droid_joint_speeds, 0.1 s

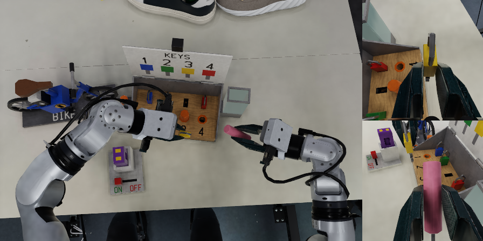R joints -16 -68 -1 6 47 11 72, 287 -172 156, 33 88 -34, 94 -33 7, 18. L joints -75 40 -53 8 -36 26 -63, 294 -49 144, -9 -79 -60, -96 23 -15, 12. Camera 133 -46 835, 27 -1 -96, -3 -100 0

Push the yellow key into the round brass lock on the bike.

[0.07, -0.24, 0.21, 0.02, -0.30, 0.17, -0.06, 1.00, -0.04, 0.33, -0.14, -0.01, 0.43, -0.61, -0.28, 1.00]
